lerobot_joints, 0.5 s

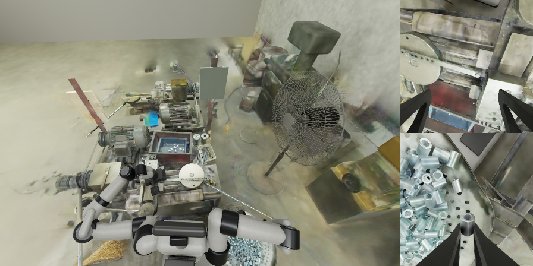R joints -56 92 -107 -129 -40 4 -36, 145 -247 89, -3 10 -99, 81 59 4, 14. L joints 45 99 90 -135 31 -38 -91, 314 183 341, 12 -17 -98, -28 94 -20, 79. Camera -114 -61 1286, 66 0 -75, 2 -100 2
{"right_j1.pos": -55.6, "right_j2.pos": 92.3, "right_j3.pos": -106.6, "right_j4.pos": -128.8, "right_j5.pos": -40.3, "right_j6.pos": 4.1, "right_j7.pos": -35.7, "right_grip.pos": 16, "left_j1.pos": 45.0, "left_j2.pos": 99.3, "left_j3.pos": 90.0, "left_j4.pos": -135.2, "left_j5.pos": 31.5, "left_j6.pos": -37.7, "left_j7.pos": -91.3, "left_grip.pos": 88}

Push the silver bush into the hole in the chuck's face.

{"right_j1.pos": -58.6, "right_j2.pos": 100.4, "right_j3.pos": -98.0, "right_j4.pos": -128.5, "right_j5.pos": -12.7, "right_j6.pos": -18.6, "right_j7.pos": -33.5, "right_grip.pos": 0, "left_j1.pos": 47.6, "left_j2.pos": 100.1, "left_j3.pos": 84.5, "left_j4.pos": -130.4, "left_j5.pos": 43.9, "left_j6.pos": -21.3, "left_j7.pos": -86.0, "left_grip.pos": 72}
